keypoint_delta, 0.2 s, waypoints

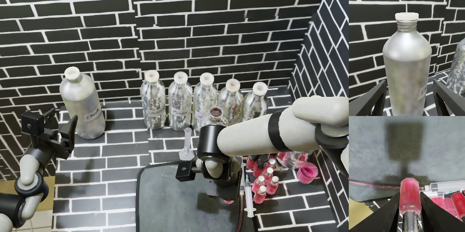R 128 834 344, 20 98 -6, 22 1 97, 24. L -265 730 495, 31 6 95, 95 0 -31, 56. Camera 904, 0 83 56, 100 0 0

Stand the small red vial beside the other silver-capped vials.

R521497484498501507499500490 L523503488507514489536512492
